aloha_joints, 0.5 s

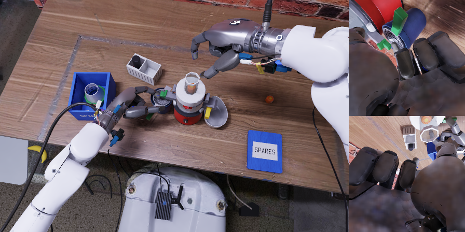R joints -20 -41 -29 -112 -15 4 58, 528 -11 300, -15 32 -94, -89 -45 -1, 44, tips -54 -137 232, -52 -188 234, -20 -138 138, 3 -141 131, 16 -149 122. L joints 74 25 9 -122 6 30 -6, 490 100 107, 12 -88 -46, 77 38 -51, 55, tips -76 139 214, -75 204 215, -36 150 119, -14 155 117, 2 161 108. Camera 187 0 810, 36 6 -93, 17 -99 0
[1.294, 0.436, 0.162, -2.136, 0.097, 0.521, -0.105, 0.58, -0.076, 0.139, 0.214, -0.075, 0.204, 0.215, -0.036, 0.150, 0.119, -0.014, 0.155, 0.117, 0.002, 0.161, 0.108, -0.345, -0.721, -0.498, -1.952, -0.270, 0.061, 1.005, 0.46, -0.054, -0.137, 0.232, -0.052, -0.188, 0.234, -0.020, -0.138, 0.138, 0.003, -0.141, 0.131, 0.016, -0.149, 0.122]

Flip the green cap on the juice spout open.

[1.294, 0.448, 0.130, -2.185, 0.078, 0.564, -0.136, 0.60, -0.076, 0.139, 0.214, -0.075, 0.203, 0.215, -0.036, 0.150, 0.119, -0.014, 0.155, 0.117, 0.002, 0.161, 0.108, -0.345, -0.721, -0.498, -1.952, -0.270, 0.061, 1.005, 0.49, -0.054, -0.137, 0.232, -0.052, -0.188, 0.233, -0.020, -0.138, 0.138, 0.003, -0.141, 0.131, 0.016, -0.149, 0.122]
